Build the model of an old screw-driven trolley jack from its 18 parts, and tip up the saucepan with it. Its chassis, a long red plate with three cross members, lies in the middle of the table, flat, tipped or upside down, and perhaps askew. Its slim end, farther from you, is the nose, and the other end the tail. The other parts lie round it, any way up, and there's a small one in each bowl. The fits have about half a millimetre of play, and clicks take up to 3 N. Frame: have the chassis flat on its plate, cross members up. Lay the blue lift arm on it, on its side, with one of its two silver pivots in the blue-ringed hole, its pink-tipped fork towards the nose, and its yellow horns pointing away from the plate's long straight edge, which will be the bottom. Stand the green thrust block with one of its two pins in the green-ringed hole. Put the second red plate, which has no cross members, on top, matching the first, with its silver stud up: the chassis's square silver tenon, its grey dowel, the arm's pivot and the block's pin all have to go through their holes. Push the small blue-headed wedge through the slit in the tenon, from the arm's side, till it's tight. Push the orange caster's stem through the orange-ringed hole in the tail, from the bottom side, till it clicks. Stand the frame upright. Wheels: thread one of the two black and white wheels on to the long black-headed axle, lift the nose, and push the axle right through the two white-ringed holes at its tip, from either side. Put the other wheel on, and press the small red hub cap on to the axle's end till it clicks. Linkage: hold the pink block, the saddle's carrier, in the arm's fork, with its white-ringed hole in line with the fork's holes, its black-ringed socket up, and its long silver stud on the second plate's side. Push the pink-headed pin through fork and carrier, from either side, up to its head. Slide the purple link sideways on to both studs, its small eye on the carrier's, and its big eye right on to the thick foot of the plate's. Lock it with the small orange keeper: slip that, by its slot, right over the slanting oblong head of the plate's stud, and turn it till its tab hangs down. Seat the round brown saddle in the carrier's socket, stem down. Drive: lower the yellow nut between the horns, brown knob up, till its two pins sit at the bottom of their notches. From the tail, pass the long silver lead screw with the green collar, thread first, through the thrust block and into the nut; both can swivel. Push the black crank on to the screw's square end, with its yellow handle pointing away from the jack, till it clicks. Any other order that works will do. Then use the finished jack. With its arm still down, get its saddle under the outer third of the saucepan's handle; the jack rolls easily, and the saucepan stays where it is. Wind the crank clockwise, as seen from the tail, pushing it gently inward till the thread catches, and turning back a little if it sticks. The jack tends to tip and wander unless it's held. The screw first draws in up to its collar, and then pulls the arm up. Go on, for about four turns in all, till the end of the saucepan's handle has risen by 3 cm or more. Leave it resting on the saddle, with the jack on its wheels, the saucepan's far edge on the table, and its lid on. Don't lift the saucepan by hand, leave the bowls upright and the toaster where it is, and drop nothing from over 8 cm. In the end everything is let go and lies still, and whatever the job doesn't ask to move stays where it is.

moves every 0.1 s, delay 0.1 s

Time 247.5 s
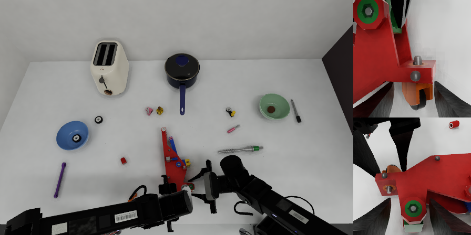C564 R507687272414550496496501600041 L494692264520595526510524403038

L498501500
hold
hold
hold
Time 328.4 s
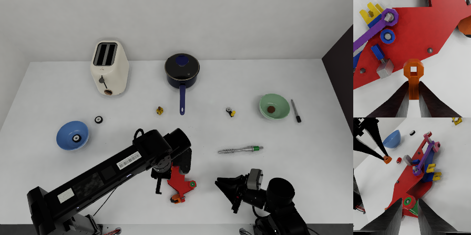C564 R529671276413528541549558565017 L488670286502600501481502402009

L527509517499538503492
L517519510499530502492
L508520503499517502492
L504517501499508500492
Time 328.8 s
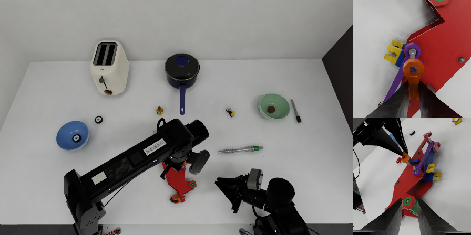C564 R529671276413528541549558565017 L499675293500600501439501421009

L500511498498503501492
L500505498
L500502497
L500502498
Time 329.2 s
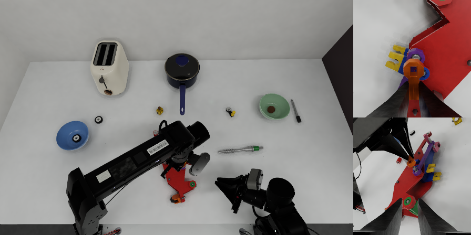C564 R529671276413528541549558565017 L499677293499600501437501422009

L501502498
L501502498
L500501497
L500500498
hold
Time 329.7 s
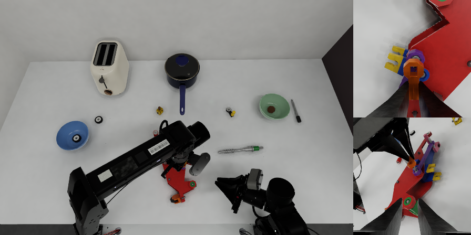C564 R529671276413528541549558565017 L499677293499600500437499423009

hold
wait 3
L499501500502500499492
L498502499
L498502500
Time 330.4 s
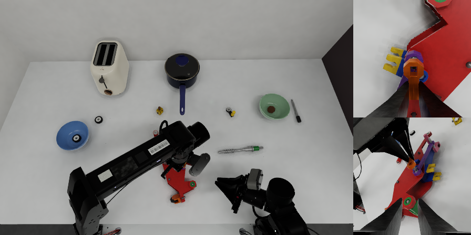C564 R529671276413528541549558565017 L499678292499600500437499423009

L499502502
L499503502
L499503501
L499503501
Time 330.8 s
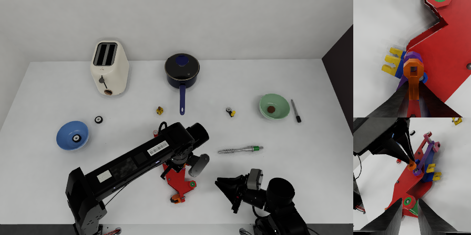C564 R529671276413528541549558565017 L499679292500600500437500423009

L499503501
L499502500
hold
hold
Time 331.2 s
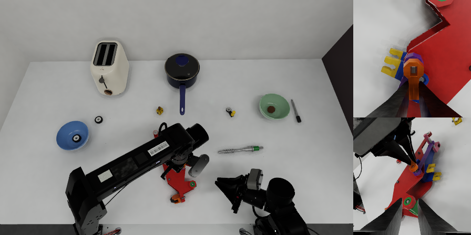C564 R529671276413528541549558565017 L499680293500600501437500423009

hold
L499502501
L499504501
L500505501
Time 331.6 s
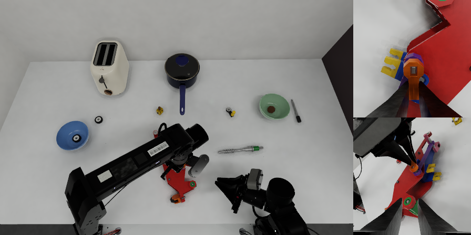C564 R529671276413528541549558565017 L499681293500600501437501423009

L500505500
L500504500
L499502501
hold
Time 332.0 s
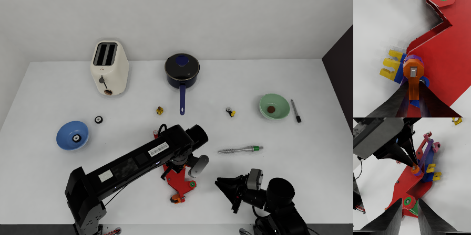C564 R529671276413528541549558565017 L499682292500600501437501423009

hold
L499501500500498501492
L499501499500495501492
L498500499500487501492
L497500498500481501492
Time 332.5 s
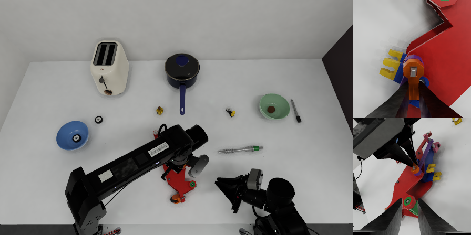C564 R529671276413528541549558565017 L499682292500600501441500419009

L497501498500476500492
L498501497500473500492
L498500496500472500492
L498500496499472500492
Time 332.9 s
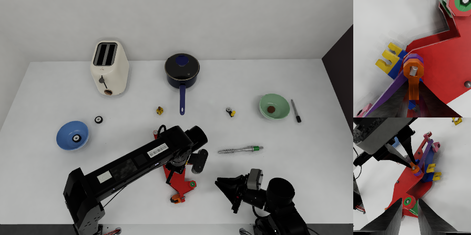C564 R529671276413528541549558565017 L498682291499600501469500405009

L499501496499471500492
L500501495499471500492
L500501496500472500492
L501501496500473499492
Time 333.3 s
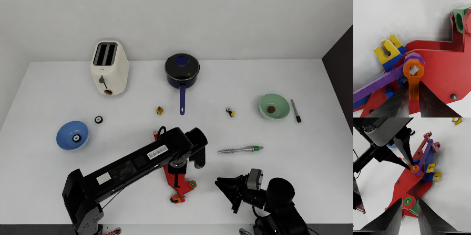C564 R529671276413528541549558565017 L497682290499600500499500400009

L501501497500477499492
L501500498500480499492
L501500499500486500492
L501500500500491500492
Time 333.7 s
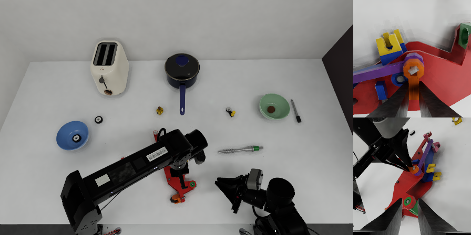C564 R529671276413528541549558565017 L497682288499600500525500403009

L501500500500495500492
L501500501
hold
hold
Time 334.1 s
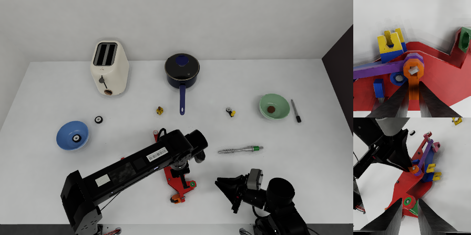C564 R529671276413528541549558565017 L498682288499600499531500405009

L500500501500499500514
L500500501500500500508
L501500501501500500505
L501500501
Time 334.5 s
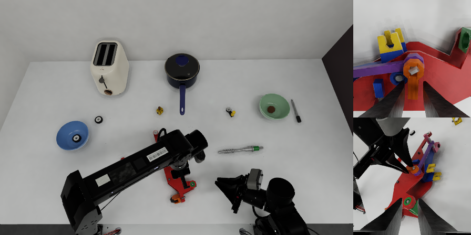C564 R529671276413528541549558565017 L498682288499600499531500405017

hold
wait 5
L500494499
L499487499
L490474502499498500533
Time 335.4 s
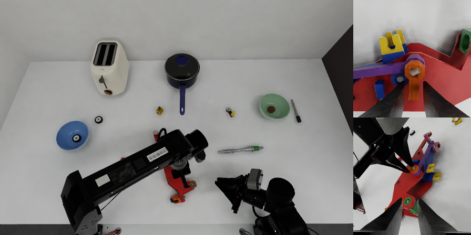C564 R529671276413528541549558565017 L498680289500600500531500405017

L480465504499495501533
L456469512499488501520
L437480517499482501500
L426491521498477501500
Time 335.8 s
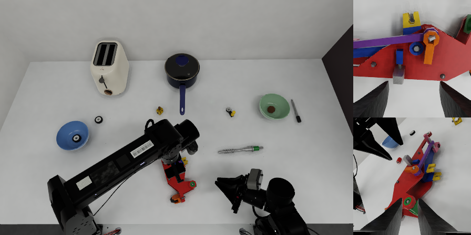C564 R529671276413528541549558565017 L484669293500600500544500410049

L427496520498476501500
L429499519499475500500
L430500519499474500500
L431502520499473500500
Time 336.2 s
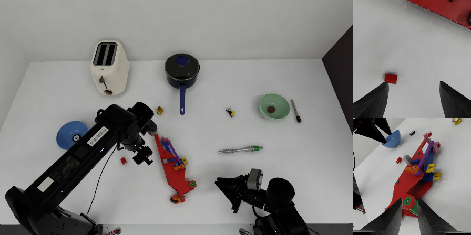C564 R529671276413528541549558565017 L455668302499600499573500432049

L431503520499472499500
L431505520500473499500
L431506520500473499500
L432509520500475499500
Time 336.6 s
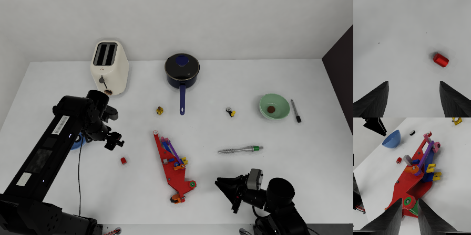C564 R529671276413528541549558565017 L431670309499600498592500460049

L433510522500476499500
L435512522501479499500
L436516522501480499500
L451521517501486499500
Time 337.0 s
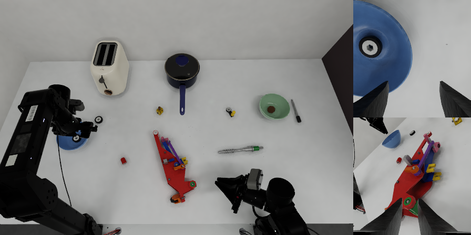C564 R529671276413528541549558565017 L404675317500600497600500492049

L465526513501491499500
L485522507501496499500
L496518504
L501509501
